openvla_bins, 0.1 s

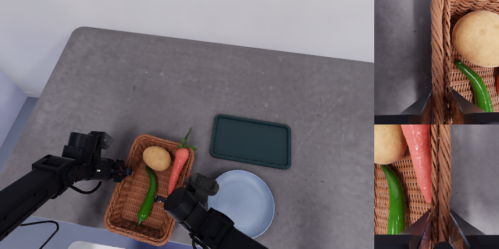R -27 216 700, -32 -3 95, 86 42 30, 16. L -181 141 733, 52 18 83, 85 0 -53, 16. Camera 773, 0 -43 -90

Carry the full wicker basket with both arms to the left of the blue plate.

128 128 128 128 128 128 86 128 128 128 129 128 129 86
